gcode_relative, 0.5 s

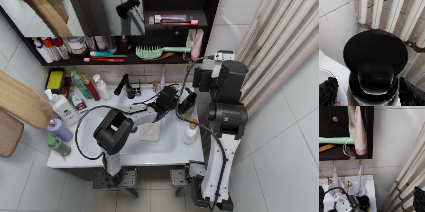R 265 -222 483, 93 -8 -37, -9 -100 0, 94. L 359 -193 161, 45 -80 -40, -87 -49 2, 63. Camera -160 -32 946, 53 -1 -85, -2 -100 -1

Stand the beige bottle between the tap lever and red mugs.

T1 G91 G1 X0.0 Y0.0 Z0.0 A0.0 B0.0 C0.0 S94.0
T2 G91 G1 X0.6 Y-0.4 Z-1.2 A0.0 B0.0 C0.0 S64.5
